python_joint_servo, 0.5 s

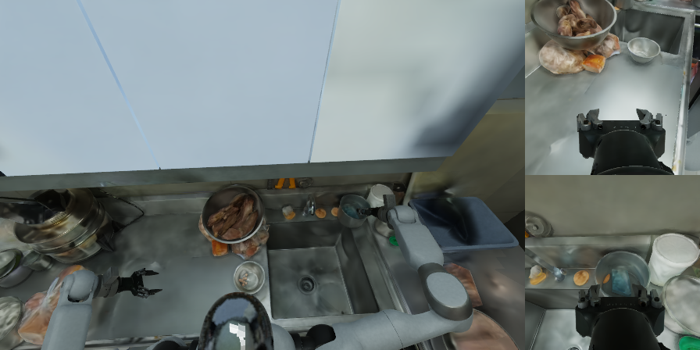R joints 77 23 -136 72 104 -32 -18, 598 -601 564, 66 6 -75, 3 -100 -5, 65. L joints 127 -28 -96 -106 -28 19 84, 310 400 514, 28 -60 -75, -91 -42 0, 77. Camera -65 -51 1569, 68 -3 -73, -5 -100 -1
right.servo_j([1.348, 0.401, -2.368, 1.259, 1.810, -0.558, -0.323])
right.gripper.move(0.065)
left.servo_j([2.215, -0.482, -1.679, -1.843, -0.491, 0.325, 1.472])
left.gripper.move(0.077)

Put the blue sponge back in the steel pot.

finish()
